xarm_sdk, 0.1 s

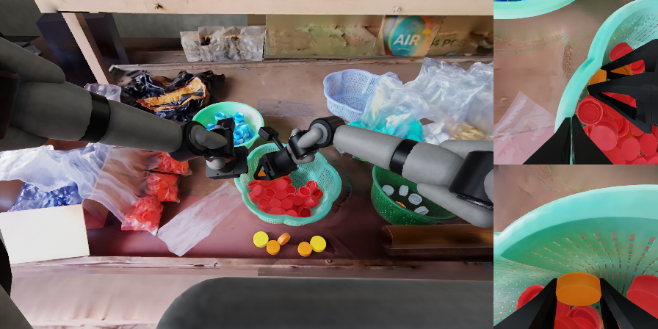R 536 24 29, 16 58 -80, 61 -69 -39, 35. L 501 87 86, 46 -31 -83, -11 -95 30, 1. Base. Camera 62 58 564, 69 1 -72, 2 -100 0
right.set_servo_cartesian([535.6, 24.3, 28.6, -154.1, -27.8, 28.5])
right.set_gripper_position(334)
left.set_servo_cartesian([500.8, 86.9, 86.2, 160.3, -28.0, 3.0])
left.set_gripper_position(6)
base.move(0.0, 0.0, 0.0)

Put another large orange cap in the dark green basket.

right.set_servo_cartesian([529.5, 17.5, 41.5, -153.7, -28.0, 28.6])
right.set_gripper_position(293)
left.set_servo_cartesian([500.8, 86.9, 86.2, 160.2, -28.0, 3.0])
left.set_gripper_position(0)
